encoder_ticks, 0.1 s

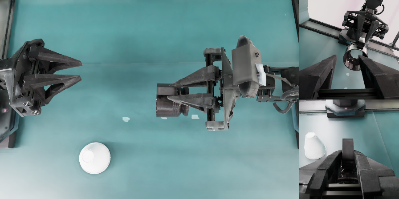R joints -1 -8 52 1 -27 1, 8 -38 202, 3 96 -28, 100 -3 -1, 16. L joints 9 -27 77 3 -53 -21, 41 153 237, 13 -99 6, -94 -11 33, 29. Camera -139 5 690, 26 1 -97, 0 -100 -1
2042,1955,2638,2056,1741,2056,16,2150,1735,2923,2077,1441,1813,29

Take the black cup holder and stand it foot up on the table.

2059,1922,2559,2064,2040,2046,0,2157,1679,2939,2084,1497,1809,30
